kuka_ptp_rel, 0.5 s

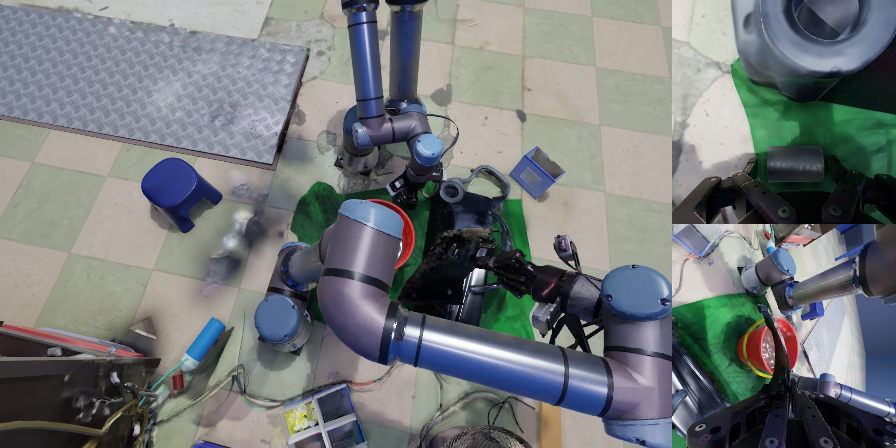R joints 96 -67 55 -29 -72 -67, 402 -65 398, -75 25 -62, -54 32 78, 4. L joints 32 -116 159 -133 -90 105, 219 228 12, 0 0 -100, 31 -95 -1, 88. Camera 171 -354 1132, -13 33 -94, 93 35 0

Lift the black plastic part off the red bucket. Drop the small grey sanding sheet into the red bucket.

R: GRIP(0.3)
L: PTP_REL {A1 -0.08, A2 0.05, A3 -0.02, A4 0.01, A5 0.00, A6 -0.09}
L: GRIP(84.3)
